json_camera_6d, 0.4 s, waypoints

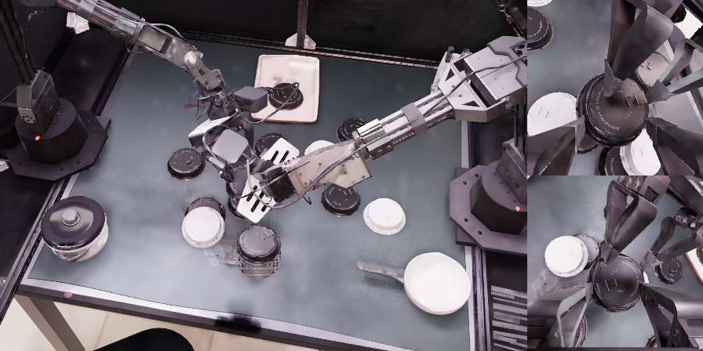R -25 17 1060, -38 6 92, 50 -83 26, 54. L -45 -12 1082, 37 88 29, -48 45 -75, 54. Camera 982, 0 -60 -80
{"right": {"position": [-0.025, 0.017, 1.060], "rotation": [-0.779, -0.559, -0.283, 0.501, -0.827, 0.256], "gripper": 0.054}, "left": {"position": [-0.045, -0.012, 1.082], "rotation": [0.794, -0.135, -0.592, -0.482, 0.453, -0.750], "gripper": 0.054}}

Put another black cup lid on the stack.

{"right": {"position": [-0.007, 0.080, 1.019], "rotation": [-0.787, -0.536, -0.307, 0.477, -0.843, 0.250], "gripper": 0.054}, "left": {"position": [-0.028, 0.072, 1.017], "rotation": [0.790, -0.172, -0.589, -0.461, 0.468, -0.754], "gripper": 0.054}}
